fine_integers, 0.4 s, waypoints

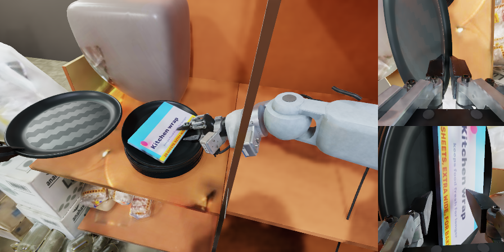R 540 -78 110, 62 61 -49, 28 41 87, 41. L 509 296 211, 57 -57 -59, -42 42 -80, 7. Camera 115 66 519, 71 -27 -64, -36 -93 0
54047,-7763,10955,8209,22467,12586,4132,50875,29597,21098,-9655,23378,-11779,664

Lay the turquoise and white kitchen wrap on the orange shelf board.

54998,-6997,9694,8219,22499,12602,2672,50879,29609,21084,-9655,23381,-11765,0
